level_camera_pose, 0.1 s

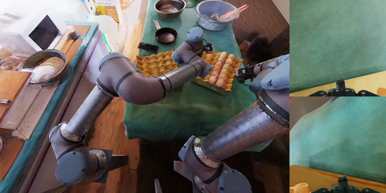R 591 685 481, -1 90 44, -52 37 -77, 1. L 358 691 615, 39 90 18, 46 -36 81, 0. Camera 740, -4 89 45, 100 5 0
R648671370499590544448537423001 L590673404539590518546464581000

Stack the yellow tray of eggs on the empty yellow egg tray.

R647668371499590544449538423000 L591668403540590518546463581000
